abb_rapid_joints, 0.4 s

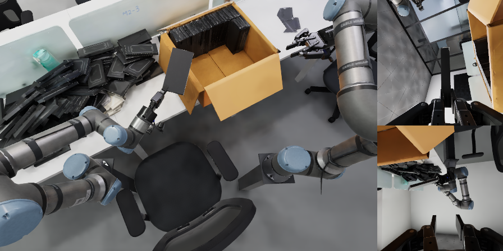R joints -100 -93 -84 -156 154 26, 365 -429 472, -24 95 -20, -97 -24 3, 36. L joints -127 -73 -141 -131 270 -75, 305 77 329, 77 -58 26, 36 6 -93, 13. Camera -199 -22 1109, 38 0 -92, -3 -100 -2
T_ROB_R: MoveAbsJ [-99.6,-92.5,-84.1,-156.0,153.7,26.0], vmax, fine, tool0;
T_ROB_R: g_MoveTo 36.2;
T_ROB_L: MoveAbsJ [-126.7,-72.8,-141.5,-130.6,270.3,-75.1], vmax, fine, tool0;
T_ROB_L: g_MoveTo 13.3;

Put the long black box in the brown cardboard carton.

T_ROB_R: g_MoveTo 36.1;
T_ROB_L: MoveAbsJ [-118.1,-69.1,-127.5,-163.0,289.5,-89.9], vmax, fine, tool0;
T_ROB_L: g_MoveTo 12.4;
